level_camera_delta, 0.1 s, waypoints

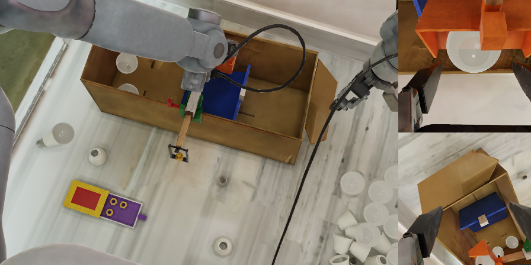R 291 882 357, -19 98 4, -66 -10 -75, 75. L 37 977 527, 14 86 48, -96 0 27, 74. Camera 1211, 0 95 30, 100 0 0

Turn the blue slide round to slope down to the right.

R500500500500500500501 L500501500500500500501
